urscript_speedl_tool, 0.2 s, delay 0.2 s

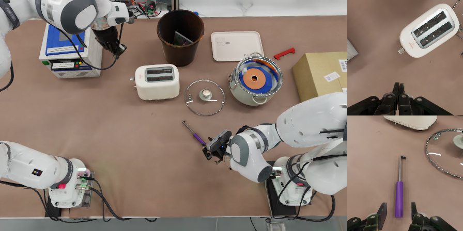R 158 999 231, -43 76 49, 75 -1 66, 40. L -232 683 508, 0 100 -1, 88 0 -48, 0. Camera 1061, -1 94 35, 100 1 0

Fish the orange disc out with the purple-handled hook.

speedl(in_tool([0.000, 0.000, 0.000, -0.01, -0.01, 0.00]), a=5) # right
rq_move(135) # right
speedl(in_tool([0.000, 0.000, 0.000, 0.00, 0.00, 0.00]), a=5) # left
rq_move(255) # left
